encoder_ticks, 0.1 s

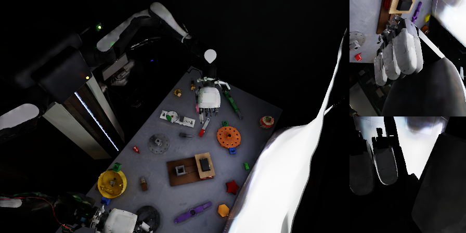R joints -32 -32 44 36 26 -94, 438 -243 164, 21 15 -97, -96 -17 -23, 99, tips 4 131 77, 2 5 85, 20 74 15, 38 74 5, 55 71 -2. L joints 10 -34 74 109 -53 -29, 396 296 180, -30 -18 -94, 63 -78 -5, 94, tips 17 -130 77, 16 -11 80, 18 -72 14, 37 -71 3, 52 -70 -6. Camera 555 -161 951, -28 41 -87, 83 56 0
1680,1686,2550,2459,2344,980,99,4,131,77,2,5,85,20,74,15,38,74,5,55,71,-2,2159,1657,2890,3289,1444,1723,94,17,-130,77,16,-11,80,18,-72,14,37,-71,3,52,-70,-6

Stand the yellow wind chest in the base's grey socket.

1634,1694,2540,2369,2391,1070,59,5,126,78,4,10,86,20,74,15,38,74,5,55,71,-2,2159,1657,2890,3289,1444,1723,94,17,-130,77,16,-11,80,18,-72,14,37,-71,3,52,-70,-6
